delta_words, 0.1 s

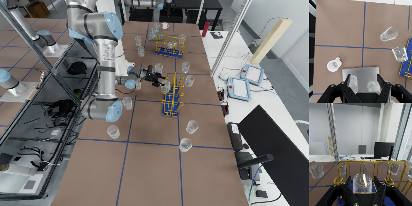R 98 818 791, 96 26 -15, -15 -1 -99, 81. L 187 773 1924, 2 100 -3, -3 -3 -100, 88. Camera 1004, 1 82 57, 100 -1 0

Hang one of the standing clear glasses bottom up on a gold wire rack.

R left 11 up 16 away 2 tipaway 0 close 1
